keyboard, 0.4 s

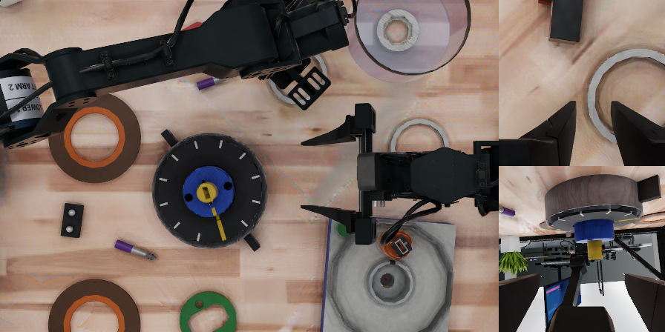R 84 726 -11, -94 35 -1, -1 -7 -100, 80. L 45 808 170, 18 96 19, 71 0 -70, 24. Camera 856, 0 100 0, 100 0 0

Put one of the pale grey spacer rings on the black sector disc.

L> d2 f20 w2 x1
